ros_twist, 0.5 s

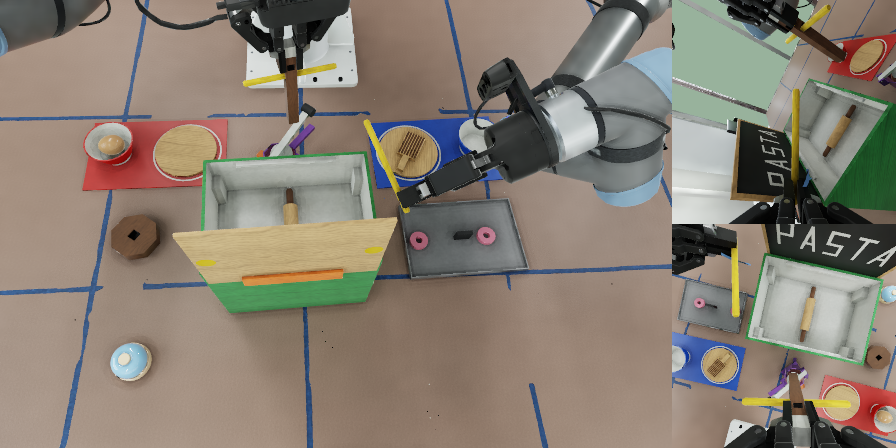R 415 -12 384, 0 0 -100, 25 -97 0, 17. L 592 132 328, 24 -89 -39, -42 27 -87, 7. Camera 844 2 810, -41 7 -91, 6 100 4

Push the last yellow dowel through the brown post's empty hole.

right_twist: {linear: {x: 0.000, y: 0.000, z: 0.000}, angular: {x: 0.00, y: 0.00, z: 0.00}}
right_gripper: {position: 0.000}
left_twist: {linear: {x: -0.072, y: -0.104, z: 0.030}, angular: {x: -0.39, y: -0.55, z: -0.07}}
left_gripper: {position: 0.000}
